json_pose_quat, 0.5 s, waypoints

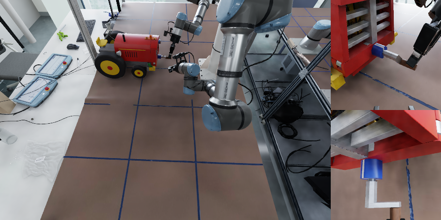R 382 -29 108, 29 54 -79, -3 -82 -57, 15. L 358 126 135, 41 -71 -58, -87 -50 0, 43. Camera 375 1114 1009, 2 -56 -83, -100 -3 0
{"right": {"position": [0.382, -0.029, 0.108], "rotation": [0.295, -0.944, 0.056, -0.134], "gripper": 0.015}, "left": {"position": [0.358, 0.126, 0.135], "rotation": [0.231, 0.768, -0.445, 0.399], "gripper": 0.043}}

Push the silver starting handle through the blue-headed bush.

{"right": {"position": [0.383, -0.006, 0.101], "rotation": [0.296, -0.944, 0.057, -0.136], "gripper": 0.000}, "left": {"rotation": [0.231, 0.768, -0.444, 0.398]}}
